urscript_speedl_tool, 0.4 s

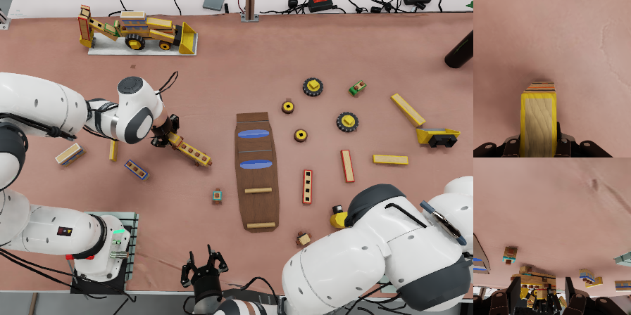R -138 938 -2, -27 60 75, -94 2 -34, 56. L -272 1001 404, 8 100 -5, 54 0 84, 32. Camera 1057, -2 95 31, 100 3 0

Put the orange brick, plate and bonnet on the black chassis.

speedl(in_tool([0.000, 0.000, 0.000, 0.00, 0.00, 0.00]), a=5) # right
rq_move(96) # right
speedl(in_tool([-0.050, -0.001, -0.031, 0.02, 0.03, 0.57]), a=5) # left
rq_move(255) # left
